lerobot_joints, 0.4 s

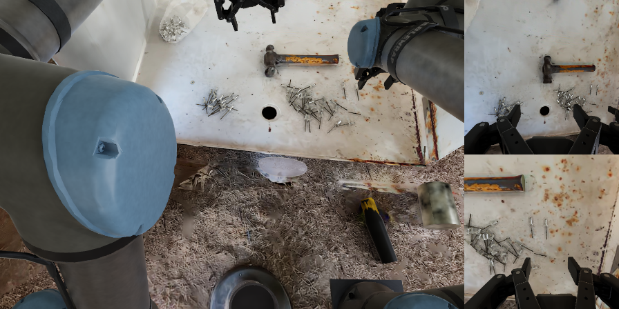R joints -82 -105 -108 -59 91 8, 545 -362 97, -1 -1 -100, 0 -100 1, 64. L joints -103 -120 -72 -76 76 -13, 644 -51 201, 1 -26 -97, 0 -97 26, 88. Camera 76 -5 750, 38 1 -92, 1 -100 -1
{"right_j1.pos": -81.9, "right_j2.pos": -104.6, "right_j3.pos": -107.5, "right_j4.pos": -59.5, "right_j5.pos": 90.9, "right_j6.pos": 7.7, "right_grip.pos": 73, "left_j1.pos": -103.2, "left_j2.pos": -119.9, "left_j3.pos": -71.6, "left_j4.pos": -76.2, "left_j5.pos": 76.0, "left_j6.pos": -13.5, "left_grip.pos": 100}

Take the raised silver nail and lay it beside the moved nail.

{"right_j1.pos": -81.7, "right_j2.pos": -100.5, "right_j3.pos": -108.2, "right_j4.pos": -62.9, "right_j5.pos": 91.0, "right_j6.pos": 8.2, "right_grip.pos": 100, "left_j1.pos": -103.2, "left_j2.pos": -119.9, "left_j3.pos": -71.6, "left_j4.pos": -76.2, "left_j5.pos": 76.0, "left_j6.pos": -13.5, "left_grip.pos": 100}
